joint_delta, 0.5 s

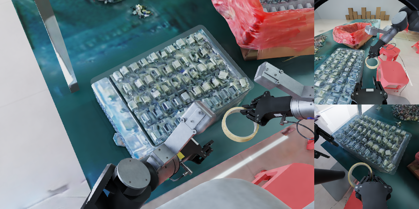R joints -51 33 46 -126 12 36 59, 272 -351 120, 53 37 -76, 56 -83 0, 7. L joints -15 11 57 -122 -5 64 -24, 255 -189 171, 19 -77 -61, -97 -22 -1, 41. Camera 100 19 841, 38 -22 -90, -50 -87 0

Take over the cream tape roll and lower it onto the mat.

R495505495492507502490493 L391391612640456486482498
